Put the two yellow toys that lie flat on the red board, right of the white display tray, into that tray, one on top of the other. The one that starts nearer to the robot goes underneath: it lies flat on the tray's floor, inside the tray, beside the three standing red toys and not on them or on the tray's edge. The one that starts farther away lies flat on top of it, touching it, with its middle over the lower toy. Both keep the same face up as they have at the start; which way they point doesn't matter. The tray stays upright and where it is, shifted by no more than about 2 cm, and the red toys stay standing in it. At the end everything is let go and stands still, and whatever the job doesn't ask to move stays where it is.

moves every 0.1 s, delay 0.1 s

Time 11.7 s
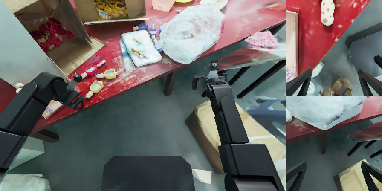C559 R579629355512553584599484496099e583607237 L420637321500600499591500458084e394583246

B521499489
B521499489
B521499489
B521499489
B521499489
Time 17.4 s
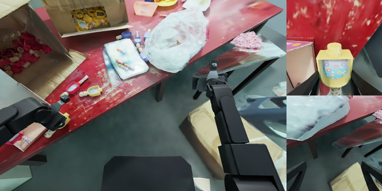C559 R578626352511553584599484497099e583604235 L404641297489599508584514447050e377559230

L488496493501501503500
L489495495
L491494500
L492494501
L492494501
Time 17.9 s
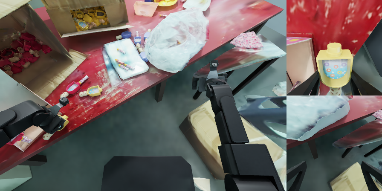C559 R578626352511553584599484497099e583604235 L403641295488599508583515447050e376558229

L492494501
L493495501
L496497500
L498499500
hold
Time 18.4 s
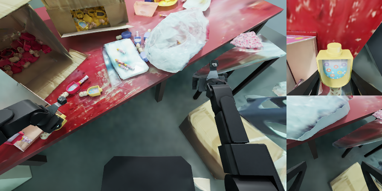C559 R578626352511553584599484497099e583604235 L401640295486599509583516447050e376557229

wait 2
L489502504
L479504508
L469505513
L466503517
L470502517
L472503514
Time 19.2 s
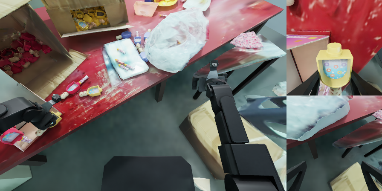C559 R578626352511553584599484497099e583604235 L390641301486599510582517445050e375555231

L475503515
L477505513
L485511508
L493516503
L501519500
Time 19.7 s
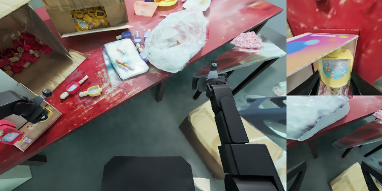C559 R578626352511553584599484497099e583604235 L379642306484598510583519447050e375555235

L507520500
L509515501
L507509501
L507506501
L508506501
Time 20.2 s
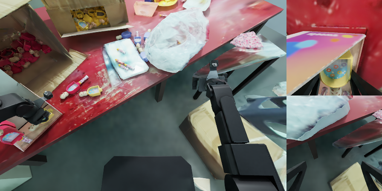C559 R578626352511553584599484497099e583604235 L379646306485598510583518447050e377557236

L508506501499501499514
L508506501499501499513
L507504501499501498510
L504503500
hold
